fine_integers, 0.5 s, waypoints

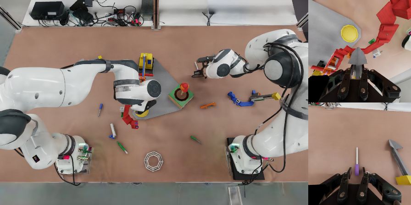R 536 -311 20, 49 10 -87, 19 -98 0, 38. L 277 168 186, 26 40 -88, -63 76 16, 26. Camera -83 20 1058, 34 0 -94, 0 -100 0
53625,-31149,1969,-29729,-2806,-7921,3778,27659,16760,18637,-8760,25724,4341,2606

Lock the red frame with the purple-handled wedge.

53615,-31097,1936,-29724,-2879,-7954,45,27662,16762,18641,-8782,25698,4358,35
